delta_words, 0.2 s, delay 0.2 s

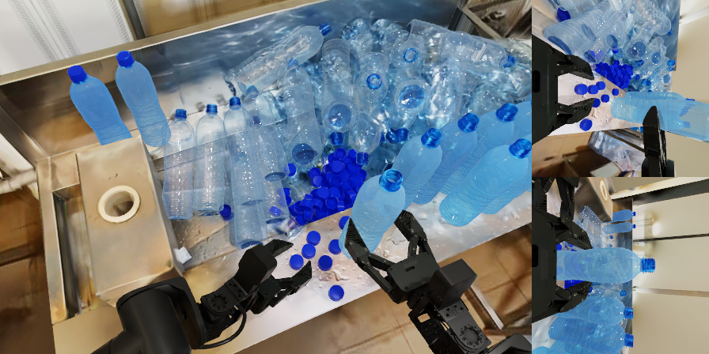R 187 621 293, -37 13 92, 93 1 37, 72. L 70 751 253, 64 49 59, 68 0 -74, 47. Camera 797, 0 86 51, 100 0 0

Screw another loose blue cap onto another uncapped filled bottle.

R left 1 up 13 away 4 tipaway 2 tipleft 1 close 41 L down 27 tipnear 1 ccw 4 open 1
